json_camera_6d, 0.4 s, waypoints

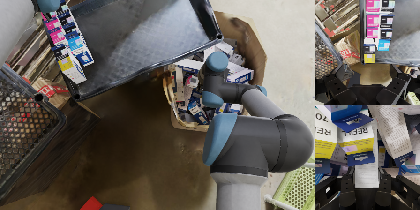R 201 -100 1187, -5 19 98, -32 93 -20, 39. L -340 -219 688, 5 30 95, 90 -42 8, 85. Camera 964, 0 -19 -98
{"right": {"position": [0.201, -0.100, 1.187], "rotation": [0.945, 0.325, -0.017, -0.322, 0.925, -0.200], "gripper": 0.039}, "left": {"position": [-0.340, -0.219, 0.688], "rotation": [-0.426, -0.858, 0.288, 0.904, -0.420, 0.084], "gripper": 0.085}}

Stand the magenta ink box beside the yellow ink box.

{"right": {"position": [0.144, -0.110, 1.103], "rotation": [0.798, 0.463, 0.386, -0.374, 0.883, -0.285], "gripper": 0.020}, "left": {"position": [-0.340, -0.219, 0.688], "rotation": [-0.426, -0.858, 0.287, 0.904, -0.420, 0.084], "gripper": 0.085}}
